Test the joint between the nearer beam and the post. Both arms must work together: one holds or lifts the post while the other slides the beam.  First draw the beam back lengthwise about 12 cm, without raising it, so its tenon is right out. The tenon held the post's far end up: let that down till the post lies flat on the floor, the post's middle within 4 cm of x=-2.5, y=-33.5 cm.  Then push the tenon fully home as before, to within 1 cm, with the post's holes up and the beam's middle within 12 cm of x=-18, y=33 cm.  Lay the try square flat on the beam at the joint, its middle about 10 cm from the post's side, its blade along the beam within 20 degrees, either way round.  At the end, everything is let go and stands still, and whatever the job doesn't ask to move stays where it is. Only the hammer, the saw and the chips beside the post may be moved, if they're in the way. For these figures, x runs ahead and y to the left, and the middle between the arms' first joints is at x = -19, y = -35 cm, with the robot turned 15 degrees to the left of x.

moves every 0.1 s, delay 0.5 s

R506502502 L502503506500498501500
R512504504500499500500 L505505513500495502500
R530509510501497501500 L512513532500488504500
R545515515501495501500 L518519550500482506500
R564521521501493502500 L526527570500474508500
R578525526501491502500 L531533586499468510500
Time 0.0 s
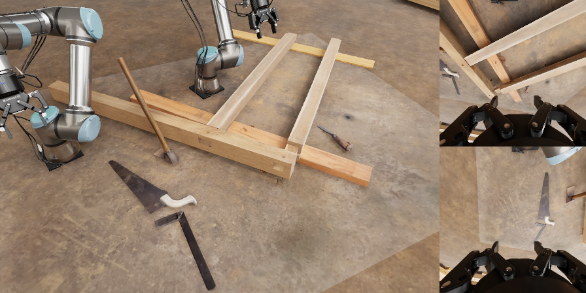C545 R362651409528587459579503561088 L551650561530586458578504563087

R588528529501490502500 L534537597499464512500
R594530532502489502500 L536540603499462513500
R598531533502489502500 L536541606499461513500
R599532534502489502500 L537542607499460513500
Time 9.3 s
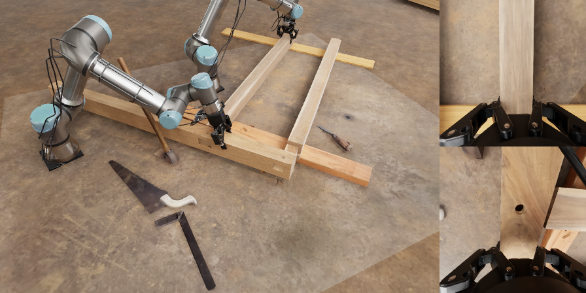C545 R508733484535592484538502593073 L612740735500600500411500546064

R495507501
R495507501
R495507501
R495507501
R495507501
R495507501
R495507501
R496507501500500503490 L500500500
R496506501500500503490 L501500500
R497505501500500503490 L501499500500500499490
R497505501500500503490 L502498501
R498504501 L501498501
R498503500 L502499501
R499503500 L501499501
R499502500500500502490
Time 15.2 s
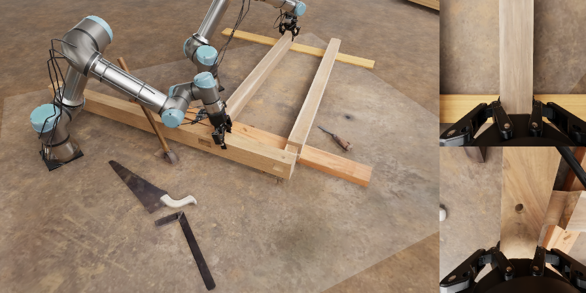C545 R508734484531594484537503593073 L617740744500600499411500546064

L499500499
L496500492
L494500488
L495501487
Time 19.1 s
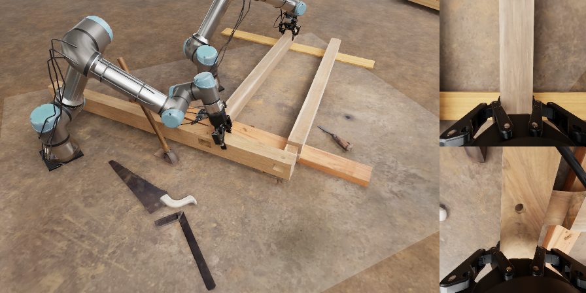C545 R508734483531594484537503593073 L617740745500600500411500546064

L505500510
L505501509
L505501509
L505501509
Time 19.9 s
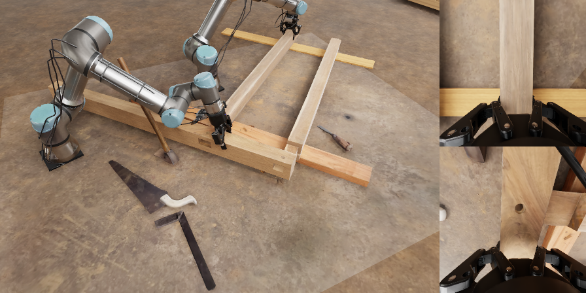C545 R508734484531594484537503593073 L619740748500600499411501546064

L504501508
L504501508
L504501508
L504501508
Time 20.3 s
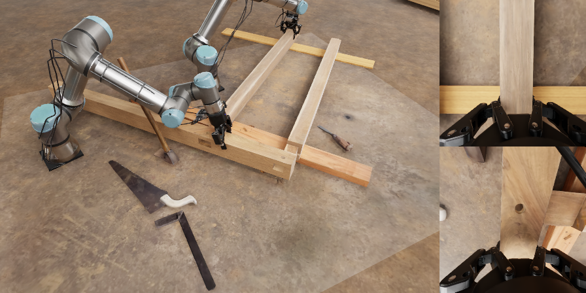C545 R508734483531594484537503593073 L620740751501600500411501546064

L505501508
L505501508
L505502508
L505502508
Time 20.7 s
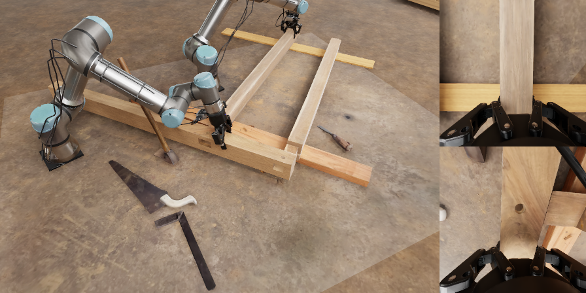C545 R508734483531594484537503593073 L621740752501600500411501546064

L504502508
L504501508
L504501508
L504501508
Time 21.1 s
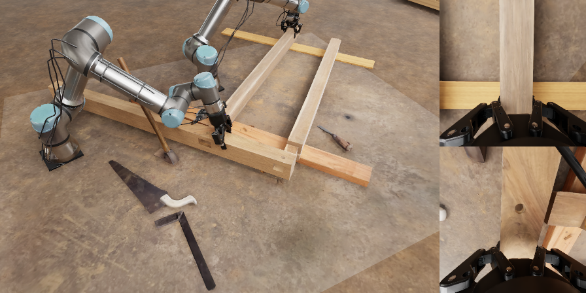C545 R508734483531594484537503593073 L622740754501600500411501546064

L505501508
L505501508
L505501508
L505501507
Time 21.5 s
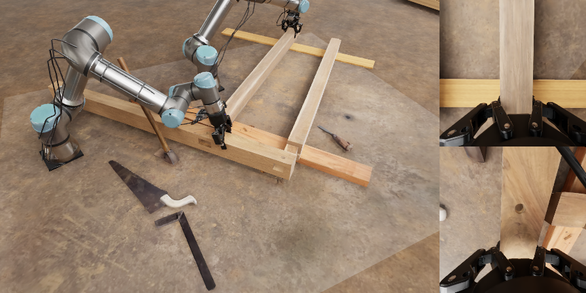C545 R508734483531594484537503593073 L623740756501600500411501546064

L504501507
L504501507
L504502508
L504502508
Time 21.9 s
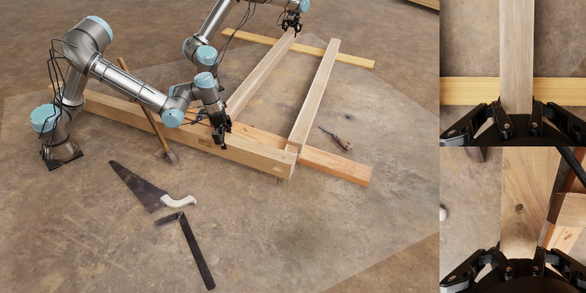C545 R508734483531594484537503593073 L624740758501600500411501546064

L505502508
L504501507
L504501506
L503501504
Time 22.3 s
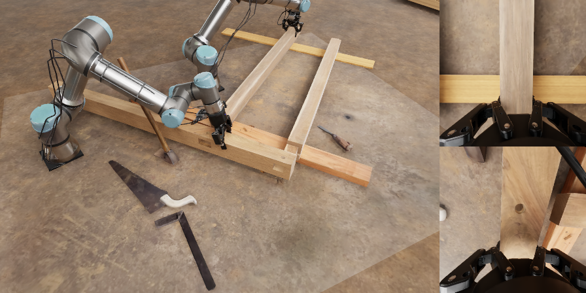C545 R508734483531594484537503593073 L625740759501600500411501546064

L502501503
L501501502
L501501501
hold
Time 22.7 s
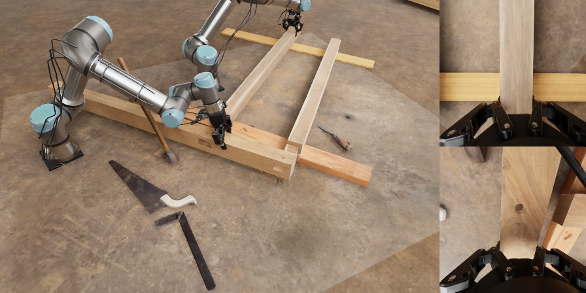C545 R508734483531594484537503593073 L625740761501600500411501546064

hold
hold
hold
hold
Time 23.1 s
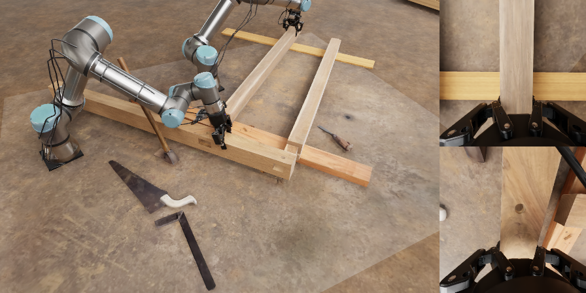C545 R508734483531594484537503593073 L626740761501600500411501546064

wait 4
R499500501
R499501501
R499502501
R499504501
R499506501
R499508501
R500509501501500501490
R500509501
R500510501
R500509502
R501509502
R501509501501500501490
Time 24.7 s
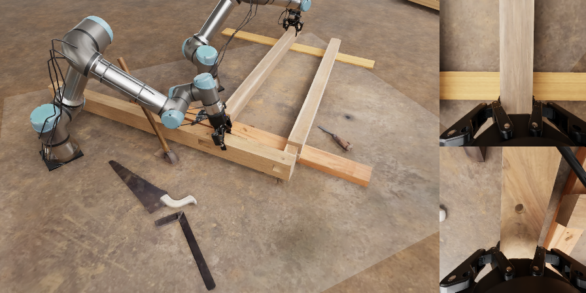C545 R508735483531594484537503593073 L626740761501600500411501546064

R501509501
R501510501
R501509501
R501509501501500501490
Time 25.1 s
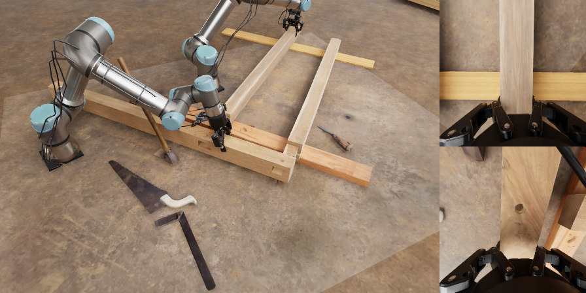C545 R508737483530594484538503593073 L626740761501600500411501546064

R501509501
R501509501
R501509501
R501508501501500501490
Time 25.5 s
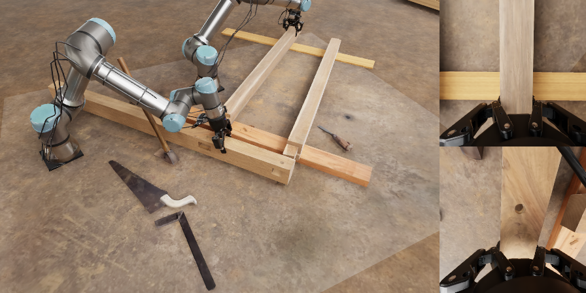C545 R508740483529594485538503593073 L626740761501600500411501546064

R501507501
R500506501
R500505502
R500506502
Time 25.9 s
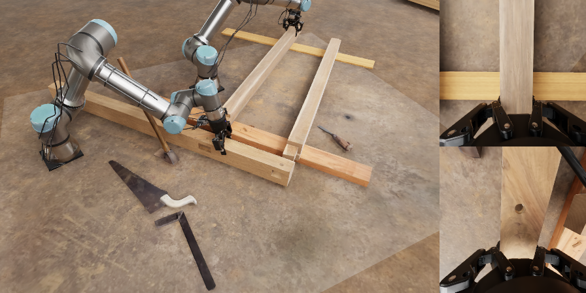C545 R508742483529595485538503593073 L626740761501600500411501546064

R500505502
R500505502
R500505501
R500505501
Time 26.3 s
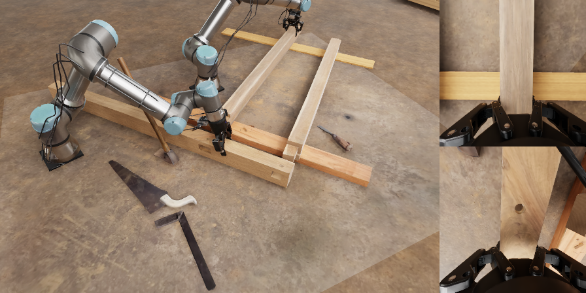C545 R508743483528595485538503593073 L626740761501600500411501546064

R500505502
R500505502
R500505502
R500505502
R500505502
R500505502
R500505502
R500505502
R500505502
R500504502
R500503501
R501502501
R502500501
R502498501
R503495501
R503493501
R503490501
R503488500500499499490
R503486500
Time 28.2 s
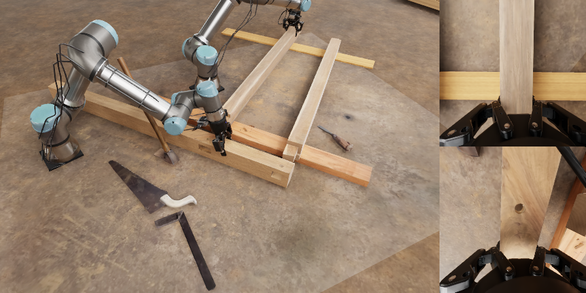C545 R508743483528595485538503593073 L626740761501600500411501546064

R503484500499499498490
R503482500
R503482500499500497490
R503481500499500497490
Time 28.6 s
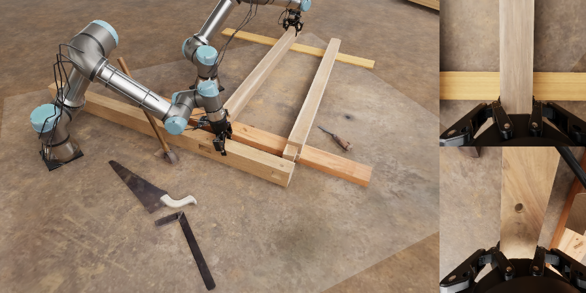C545 R508743483527595486538503593073 L626740761501600500411501546064

R503481500499500497490
R503481500
R502482500
R502483500
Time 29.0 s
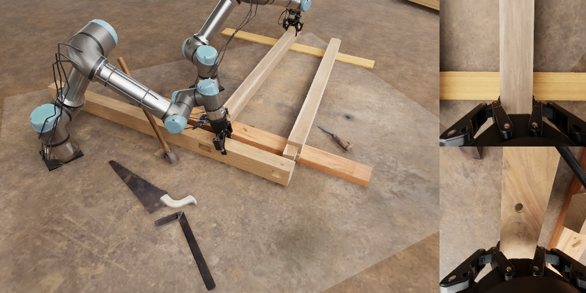C545 R508741483528595486537503593073 L626740761501600500411501546064

R502483501499500498490
R503482501
R503483501
R503484501
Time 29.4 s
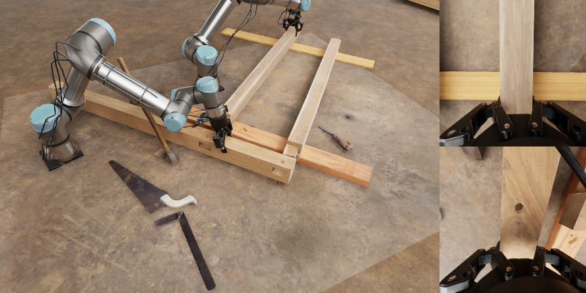C545 R508738483529595485537503593073 L626740761501600500411501546064

R503485500
R502487500
R502488500
R502490500
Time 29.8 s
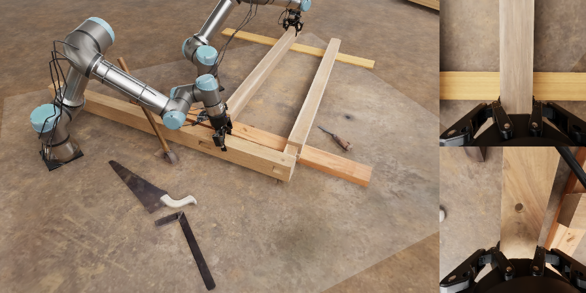C545 R508735483529594485537503593073 L626740761501600500411501546064

R502491500
R503492500
R503493500
R503493500
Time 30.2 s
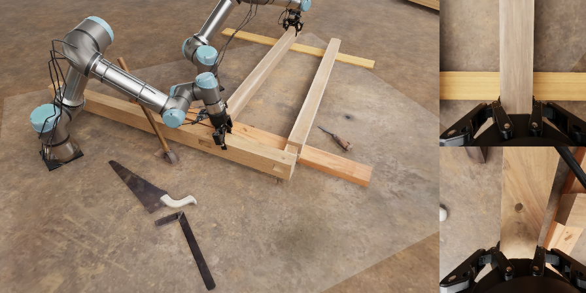C545 R508734483529594485537504593073 L626740761501600500411501546064

R503493500
R503493500
R503493500
R503493500
R502494500
R502494500
R502494500
R502494500
R502494500
R502494500
R502494500 L501502499
R502494500 L500502498
R502494500 L500502497
R502494500 L500502496
R502494500 L499501495
R502494500 L499500494
R502494500 L499500493
R502494500 L499500493
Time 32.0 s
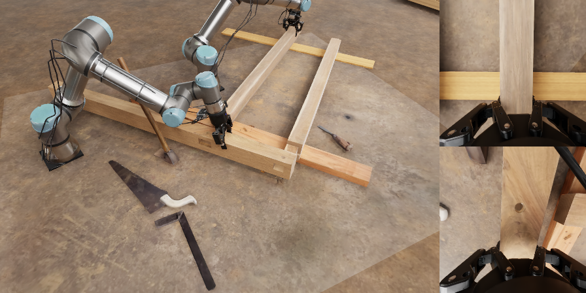C545 R508733483529594485537504593073 L626740762501600500411501546064

R502494500 L499500492
R502494500 L499500492
R502494500 L499501492
R502494500 L499501492
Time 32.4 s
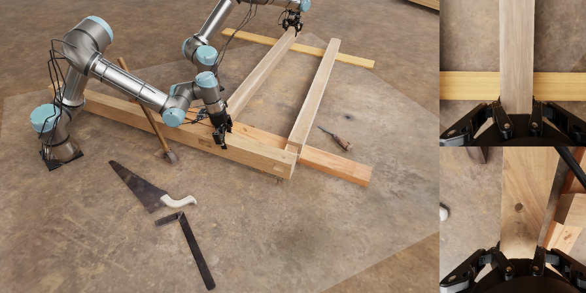C545 R508733483529594485537504593073 L625740761501600500411501545064

R502494500 L499501493
R502494500 L499501493
R502494500 L499500493
R502494500 L499500492
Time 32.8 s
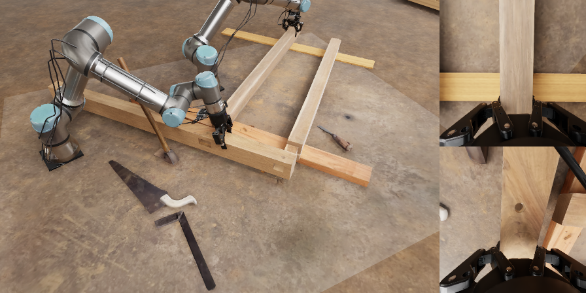C545 R508733483529594485537504593073 L625740760501600500411501545064

R502494500 L498500492
R502494500 L498501492
R502494500 L498501492
R502494500 L499501492
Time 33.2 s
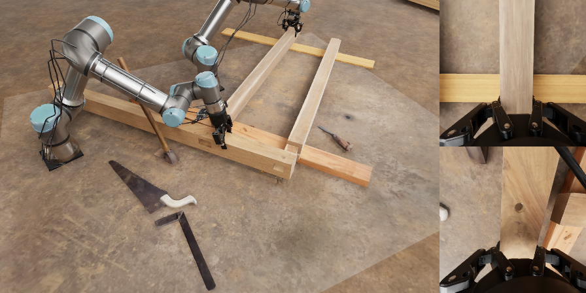C545 R508733483529594485537504593073 L624740759501600500411501545064

R502494500 L499501492
R502494500 L499500492
R502494500 L499500492
R502494500 L499500493
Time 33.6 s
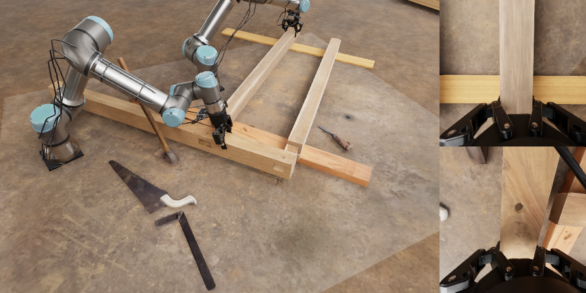C545 R508733483529594485537504593073 L624740758501600500411501545064

R502494500 L499501493
R502494500 L499501493
R502494500 L499501492
R502494500 L498501492
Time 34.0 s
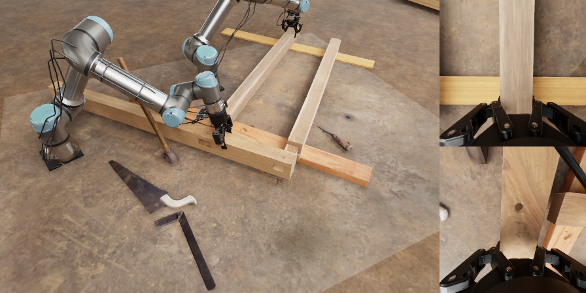C545 R508733483529594485537504593073 L623740757501600500411501545064

R502494500 L498501492
R502494500 L498501492
R502494500 L499501492
R502494500 L499501492
